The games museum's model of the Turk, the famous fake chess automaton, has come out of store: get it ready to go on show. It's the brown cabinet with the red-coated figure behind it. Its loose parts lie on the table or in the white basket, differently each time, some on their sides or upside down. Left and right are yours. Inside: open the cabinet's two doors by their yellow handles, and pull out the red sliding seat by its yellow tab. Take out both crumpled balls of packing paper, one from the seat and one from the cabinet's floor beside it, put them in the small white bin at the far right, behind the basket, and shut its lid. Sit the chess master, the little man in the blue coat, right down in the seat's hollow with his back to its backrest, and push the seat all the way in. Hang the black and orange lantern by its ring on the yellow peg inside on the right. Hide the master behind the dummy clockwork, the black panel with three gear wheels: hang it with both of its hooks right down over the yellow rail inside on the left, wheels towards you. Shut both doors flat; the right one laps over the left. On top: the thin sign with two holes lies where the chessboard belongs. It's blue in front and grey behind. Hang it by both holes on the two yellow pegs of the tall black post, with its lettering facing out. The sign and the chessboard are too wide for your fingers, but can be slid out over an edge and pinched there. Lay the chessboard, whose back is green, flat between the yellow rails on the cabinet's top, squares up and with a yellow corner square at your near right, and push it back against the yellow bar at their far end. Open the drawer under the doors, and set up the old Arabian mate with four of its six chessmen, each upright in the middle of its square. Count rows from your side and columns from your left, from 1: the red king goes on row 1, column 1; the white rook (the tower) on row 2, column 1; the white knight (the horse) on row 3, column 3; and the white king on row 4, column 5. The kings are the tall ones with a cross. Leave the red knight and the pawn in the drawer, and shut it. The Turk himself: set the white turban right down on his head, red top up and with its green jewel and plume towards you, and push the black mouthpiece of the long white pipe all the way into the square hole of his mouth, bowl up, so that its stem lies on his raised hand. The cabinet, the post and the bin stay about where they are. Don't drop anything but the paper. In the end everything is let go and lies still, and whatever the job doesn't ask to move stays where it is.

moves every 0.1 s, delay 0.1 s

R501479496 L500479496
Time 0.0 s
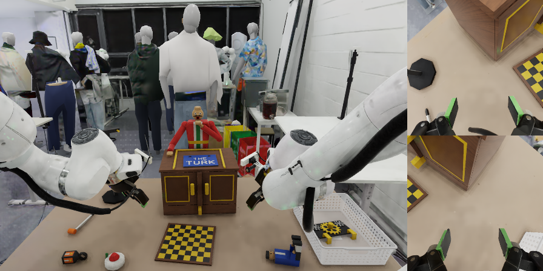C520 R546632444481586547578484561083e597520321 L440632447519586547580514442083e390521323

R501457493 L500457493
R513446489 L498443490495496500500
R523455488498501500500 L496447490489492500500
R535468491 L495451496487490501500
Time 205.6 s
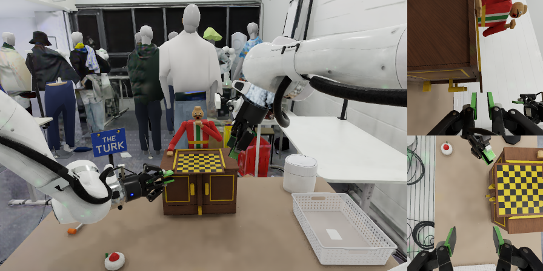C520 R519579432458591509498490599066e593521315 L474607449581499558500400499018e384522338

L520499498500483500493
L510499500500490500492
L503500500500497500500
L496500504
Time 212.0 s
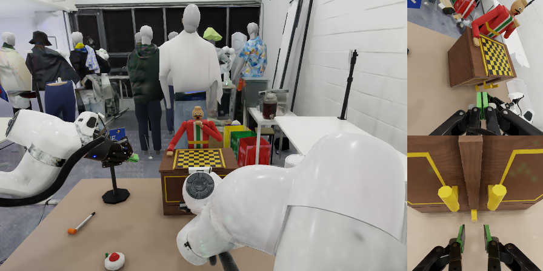C520 R496640448498569572600500503036e537549309 L445589445561553560571431489000e367528305

hold
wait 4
R499507508
R499515517
R499520523
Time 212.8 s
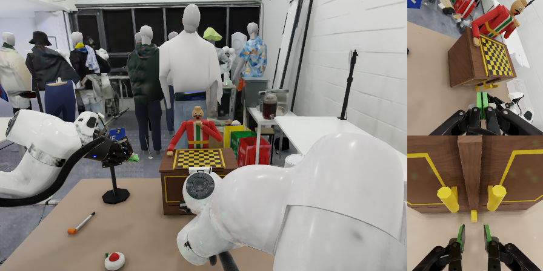C520 R496641449498569572600500503036e536549310 L445589445561553560571431489000e367528305

R498518522501499500500
R497514514
R497511510
R499505507
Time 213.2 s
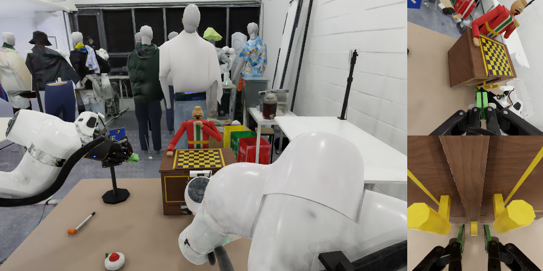C520 R496648457497569573600500503036e532552319 L445589445561553560571431489000e367528305

R498502503
R499501500500500500464
R499501500500500500464
R500501501500500500466
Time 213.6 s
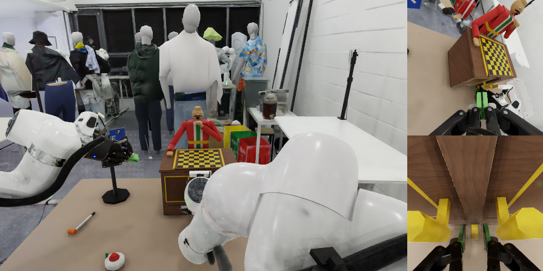C520 R495648458497569573600500503029e532552321 L445589445561553560571431489000e367528305

R500501501500500500476
R500501500500500500485
R500501500500500500486
R500501500500500500486
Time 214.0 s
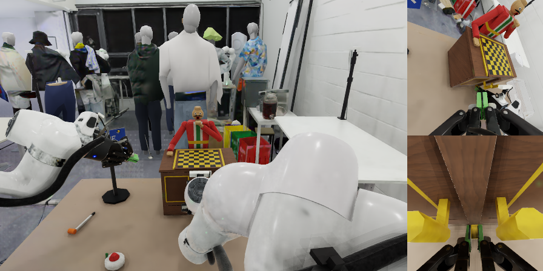C520 R495648458497569573600500503013e532552320 L445589445561553560571431489000e367528305

R500501500500500500486
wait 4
R500501494
R500501488
R501501476
R501501468
R501501464
R501501466
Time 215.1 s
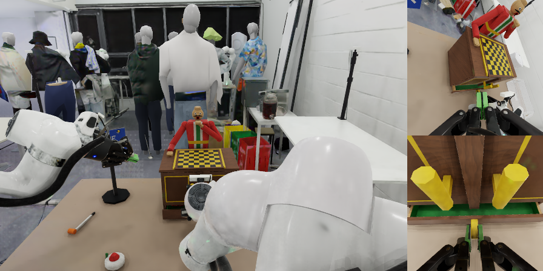C520 R496648447497568573600501504013e534552312 L445589445561553560571431489000e367528305

R501501467
R501501467
R501501466
R501501466
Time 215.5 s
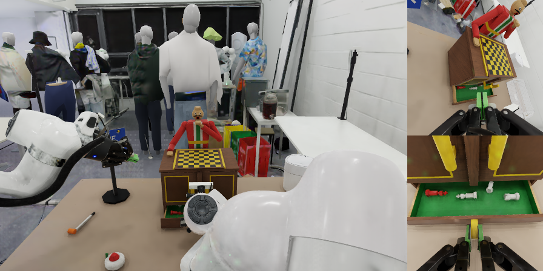C520 R496648437497568573600501504013e537552301 L445589445561553560571431489000e367528305

R501501466
R501501467
R501501471
R501501475
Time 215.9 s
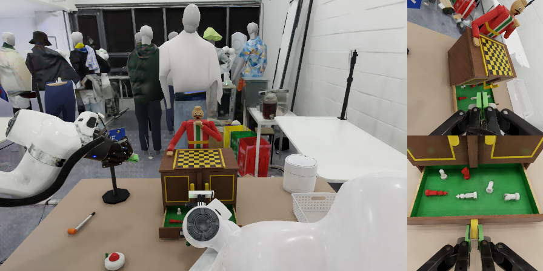C520 R496648424497568573600500504013e542554290 L445589445561553560571431489000e367528305

R501501481
R500501484
R500501490499500499521
R500501495499500499521
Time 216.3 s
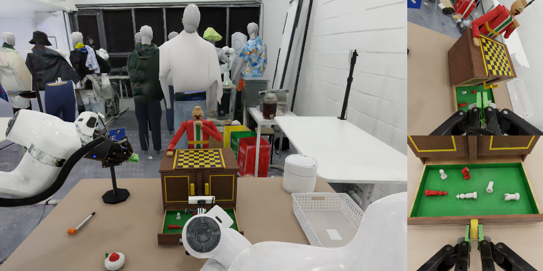C520 R496648417497568573600500504013e545555283 L445589445561553560571431489000e367528305

R500501498499500500521
R500499500500500501513
hold
hold
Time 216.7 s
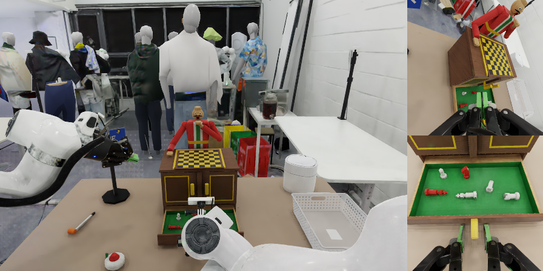C520 R496649417497568573600500504035e546555283 L445589445561553560571431489000e367528305

hold
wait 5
R500491494
R500482489
R501465488
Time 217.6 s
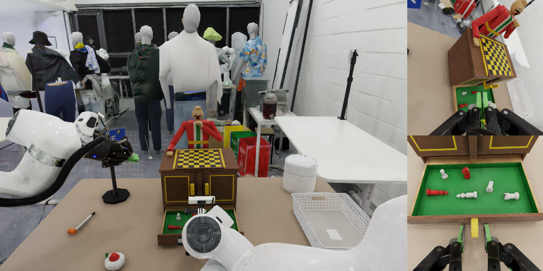C520 R496646416497569573600501504034e548554281 L445589445561553560571431489000e367528305

R502455493
R502470499
R501492500
R501503502
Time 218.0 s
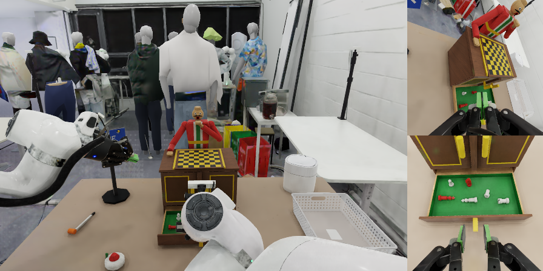C520 R496633413497569572600501504034e556552275 L445589445561553560571431489000e367528305

R500500502
hold
hold
hold
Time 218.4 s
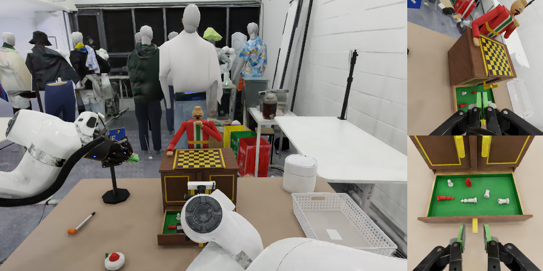C520 R496634413497569573600501504034e555552276 L445589445561553560571431489000e367528304

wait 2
R497500506494493487500 L477496496505502510500
R493501512489486475500 L455491492510504520500
R489498519484484474500 L441488491508501525500
R490499520483483476500 L445489494505498525500
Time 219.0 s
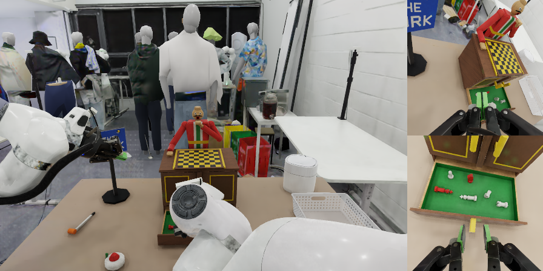C520 R495634416505575566596478518034e553549282 L433586443552557564582447480000e372531295

R491502515483482476493 L449489499503496526500
R489502513483482477493 L448488497502496526500
R490501515481481478492 L456486492502497522500
R490501517480480479500 L464486489502499518500
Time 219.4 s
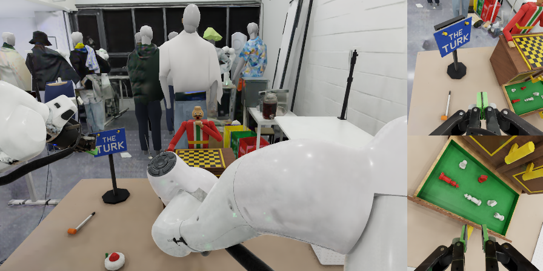C520 R492635422521586546570454555027e548540304 L408580442522568570597486482000e389536280

R489500517479480481500 L477490491502501513500
R489501515479480482500 L482493494501500509500
R488501515477480484500 L492498498500500504500
R489499516476479485500 L498500500
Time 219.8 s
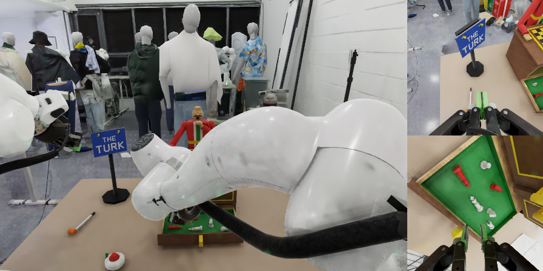C520 R489636428533590529540459582025e543541322 L401577439514569571598500482000e395540275

R488500516475479487500
R487500516475479488500
R493507512480485492500
R499514510485490495500
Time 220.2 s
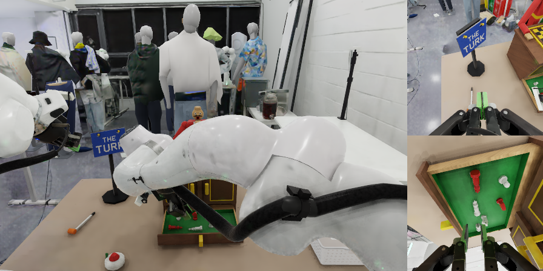C520 R486637434545589509507487599025e534551339 L400577439513569571598500482000e395540275

R502513505490492498500
R500507503493494499500
R499501502496497501500
R499500502
